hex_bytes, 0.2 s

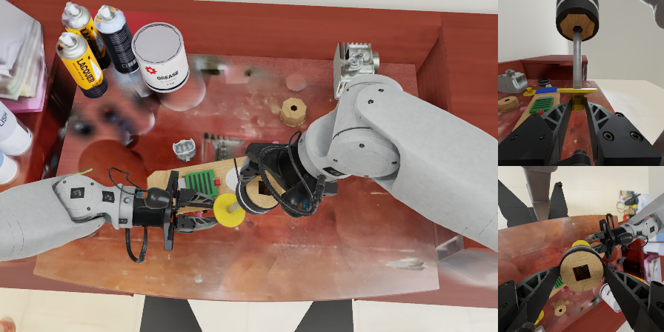R 21 694 240, -45 89 1, -86 -43 27, 70. L -49 825 242, 98 21 0, 0 -1 -100, 22. Camera 972, 0 93 38, 100 0 0

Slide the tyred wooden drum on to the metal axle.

800803845800800800A7A7FD7FB800800800800FFF
